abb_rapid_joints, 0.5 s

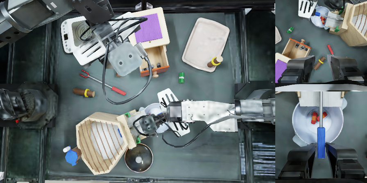R joints 2 7 20 3 56 -23, -24 -88 93, -5 10 -99, 91 40 -1, 14. L joints 25 10 -20 -20 95 74, 117 67 282, -29 -19 -94, -61 79 3, 26. Camera -1 5 702, 9 3 -100, 0 -100 -3
T_ROB_R: MoveAbsJ [1.7,6.9,19.7,3.2,56.2,-23.1], vmax, fine, tool0;
T_ROB_R: g_MoveTo 14.4;
T_ROB_L: MoveAbsJ [25.4,9.7,-19.5,-20.3,95.2,73.7], vmax, fine, tool0;
T_ROB_L: g_MoveTo 25.9;

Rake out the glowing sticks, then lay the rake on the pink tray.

T_ROB_R: MoveAbsJ [-0.9,-0.6,29.3,3.5,53.7,-26.0], vmax, fine, tool0;
T_ROB_R: g_MoveTo 0.0;
T_ROB_L: g_MoveTo 26.1;
